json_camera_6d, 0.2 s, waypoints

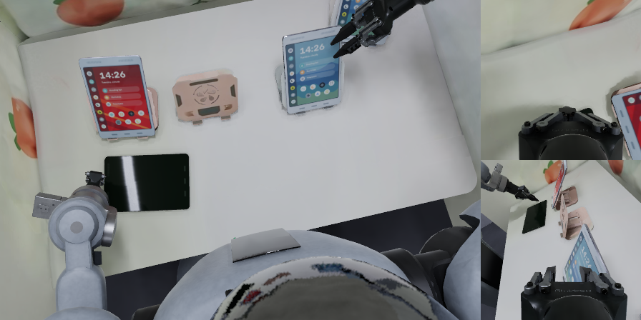R 200 -235 882, -68 45 58, -1 -80 60, 40. L -337 45 993, -23 -23 95, 24 -96 -17, 0. Camera 1005, 0 -18 -98
{"right": {"position": [0.200, -0.235, 0.882], "rotation": [-0.733, -0.405, -0.546, -0.009, -0.797, 0.604], "gripper": 0.040}, "left": {"position": [-0.337, 0.045, 0.993], "rotation": [-0.943, -0.187, -0.275, 0.239, -0.956, -0.171], "gripper": 0.000}}

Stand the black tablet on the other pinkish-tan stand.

{"right": {"position": [0.200, -0.235, 0.882], "rotation": [-0.734, -0.405, -0.545, -0.009, -0.797, 0.604], "gripper": 0.040}, "left": {"position": [-0.334, 0.047, 1.002], "rotation": [-0.943, -0.186, -0.276, 0.239, -0.956, -0.172], "gripper": 0.000}}
